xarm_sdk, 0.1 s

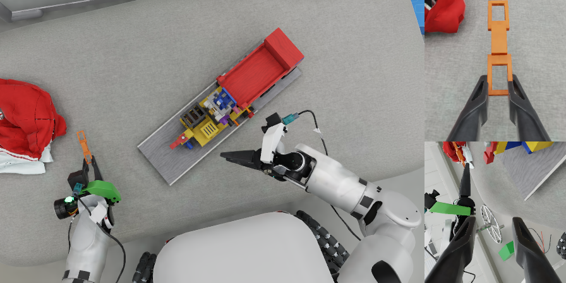R 247 -46 114, 32 82 -48, -31 -39 -87, 26. L 304 249 48, 89 5 -46, 7 -100 4, 14. Camera 204 9 1023, 9 -3 -100, -22 -97 1
right.set_servo_cartesian([246.8, -46.0, 113.8, -119.0, 7.1, -25.5])
right.set_gripper_position(538)
left.set_servo_cartesian([304.1, 249.5, 47.8, 175.3, -62.8, 8.3])
left.set_gripper_position(292)

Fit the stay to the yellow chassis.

right.set_servo_cartesian([246.2, -45.9, 114.3, -119.0, 7.1, -25.2])
right.set_gripper_position(549)
left.set_servo_cartesian([303.8, 247.4, 47.9, 176.1, -62.9, 7.2])
left.set_gripper_position(0)
